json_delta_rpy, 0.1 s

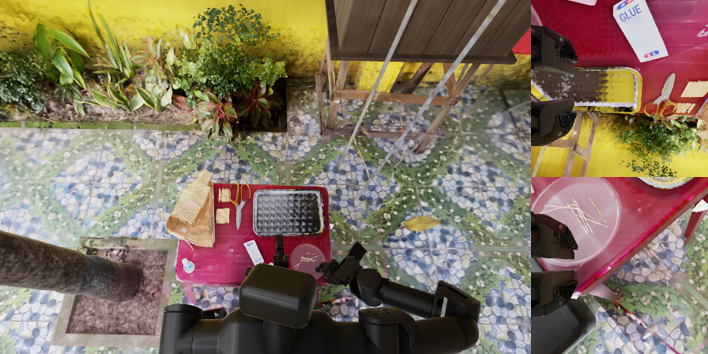R 266 -206 19, 15 16 -98, -67 -71 -21, 15. L 371 -21 99, 83 3 -56, 56 2 83, 34. Camera -11 40 1398, 46 0 -89, 2 -100 1

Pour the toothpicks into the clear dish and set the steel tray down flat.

{"right": {"position": {"x": -1.5, "y": -1.4, "z": 7.6}}, "left": {"grip": 0.43}}
